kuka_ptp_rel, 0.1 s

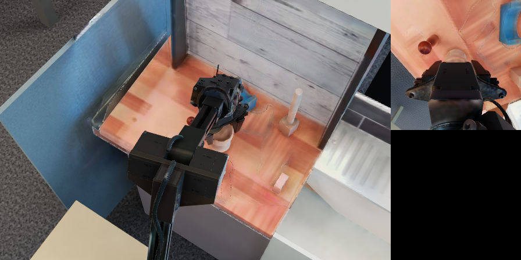R joints 17 28 12 2 49 -46, 338 102 56, 1 1 -100, 88 -48 0, 46. Camera -17 -84 897, 36 24 -90, 56 -83 0

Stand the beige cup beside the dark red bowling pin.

PTP_REL {A1 0.00, A2 0.06, A3 -0.09, A4 -0.06, A5 0.08, A6 0.06}
GRIP(53.2)
